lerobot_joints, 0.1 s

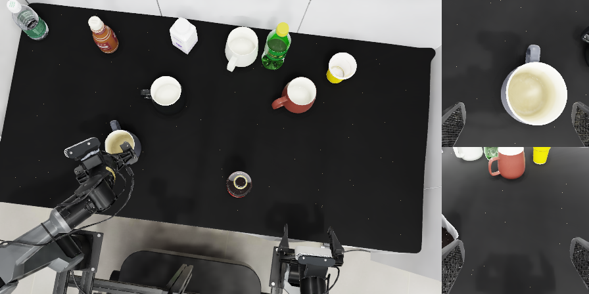R joints -3 -1 -28 3 64 -4, 104 -299 180, 86 2 -51, 3 -100 0, 100. L joints -46 70 -50 32 64 -89, 247 214 137, 48 17 -86, 51 -85 11, 100. Camera 122 -86 1299, 15 1 -99, 9 -100 0
{"right_j1.pos": -3.1, "right_j2.pos": -0.9, "right_j3.pos": -28.3, "right_j4.pos": 3.0, "right_j5.pos": 64.3, "right_j6.pos": -3.7, "right_grip.pos": 100, "left_j1.pos": -45.7, "left_j2.pos": 69.5, "left_j3.pos": -50.2, "left_j4.pos": 32.3, "left_j5.pos": 63.8, "left_j6.pos": -89.1, "left_grip.pos": 100}

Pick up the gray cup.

{"right_j1.pos": -3.1, "right_j2.pos": -0.9, "right_j3.pos": -28.3, "right_j4.pos": 3.0, "right_j5.pos": 64.3, "right_j6.pos": -3.7, "right_grip.pos": 100, "left_j1.pos": -48.8, "left_j2.pos": 75.3, "left_j3.pos": -52.5, "left_j4.pos": 35.4, "left_j5.pos": 64.2, "left_j6.pos": -96.5, "left_grip.pos": 100}
